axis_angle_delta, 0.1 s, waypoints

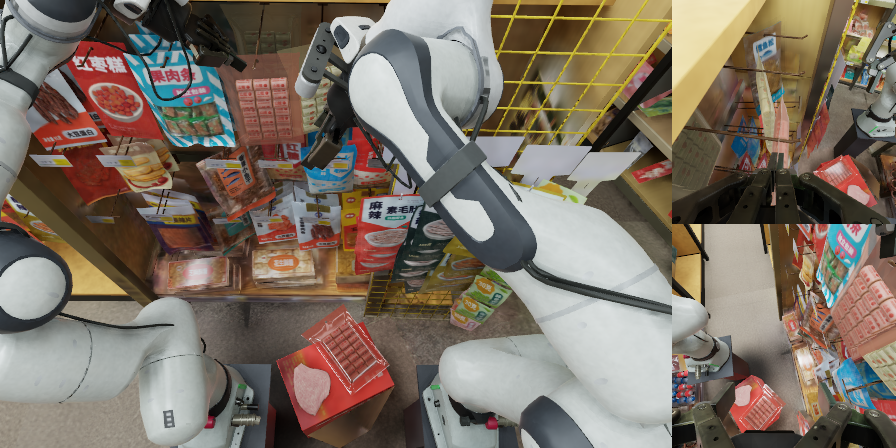R 319 54 1154, 10 49 -87, 98 -20 0, 88. L 503 199 1175, 3 -72 -70, -99 -11 7, 3. Camera -152 18 1682, 51 -1 -86, 0 -100 1

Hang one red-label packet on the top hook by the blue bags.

right position: 0.0 0.0 0.0; rotation: -0.58 -0.38 -0.72 0.1
left position: 0.0 0.4 -0.4; rotation: 0.54 -0.76 -0.37 2.8; gripper: 0.0
